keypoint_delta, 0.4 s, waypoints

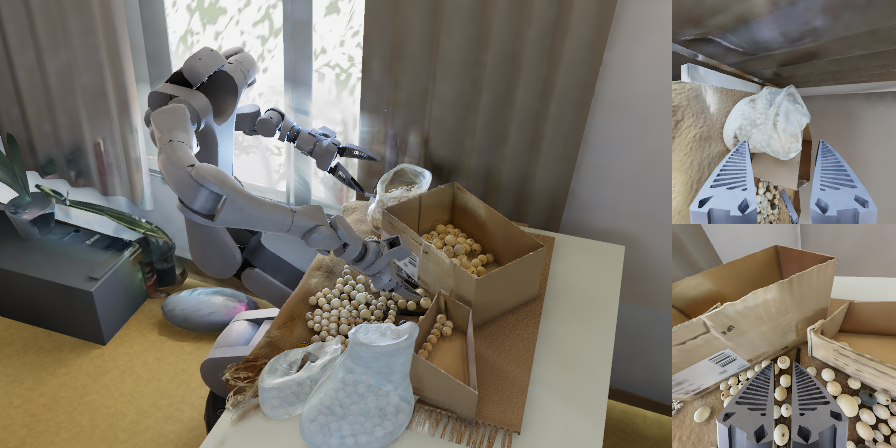R 205 1164 1392, 63 73 27, 16 21 -96, 29. L 99 1058 1807, 88 37 -30, 34 -93 -15, 119. Camera 1232, 0 56 83, 100 0 0

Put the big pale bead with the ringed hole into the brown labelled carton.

R539530516481517496477518487
